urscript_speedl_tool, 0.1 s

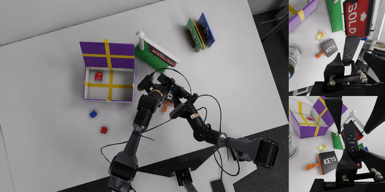R 141 1292 150, -41 39 82, 61 -55 57, 39. L 89 1256 173, 37 83 42, 62 -55 56, 69. Camera 1470, -1 99 10, 100 1 0

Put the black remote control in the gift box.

speedl(in_tool([0.000, 0.000, 0.000, 0.00, 0.00, 0.00]), a=5) # right
rq_move(192) # right
speedl(in_tool([0.002, 0.000, 0.033, 0.00, 0.00, 0.00]), a=5) # left
rq_move(77) # left
